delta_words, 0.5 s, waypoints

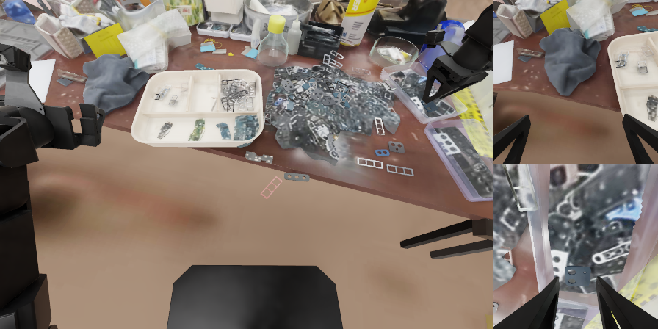R 444 369 398, 0 100 -1, 94 0 34, 39. L -322 299 282, -9 55 83, 99 16 0, 99. Base. Camera 408, 0 87 50, 100 0 0

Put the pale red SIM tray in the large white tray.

R left 6 up 30 tipright 1 open 1 L right 0 tipaway 0 B500500500
